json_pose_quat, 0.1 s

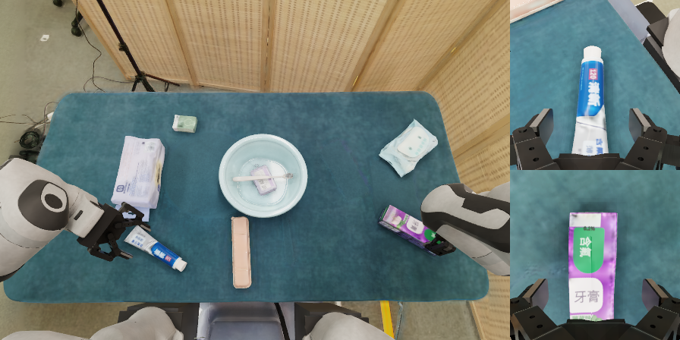R 282 -506 88, -2 1 -100, -86 50 2, 85. L 234 282 100, -26 -50 -83, -89 46 1, 68. Camera 151 -29 839, 37 1 -93, 3 -100 0
{"right": {"position": [0.282, -0.506, 0.088], "rotation": [0.007, 0.499, -0.867, -0.008], "gripper": 0.085}, "left": {"position": [0.234, 0.282, 0.100], "rotation": [0.253, 0.498, -0.816, 0.149], "gripper": 0.068}}

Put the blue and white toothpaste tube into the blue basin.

{"right": {"position": [0.284, -0.511, 0.076], "rotation": [-0.002, 0.501, -0.866, -0.001]}, "left": {"position": [0.237, 0.284, 0.092], "rotation": [0.258, 0.489, -0.819, 0.152]}}
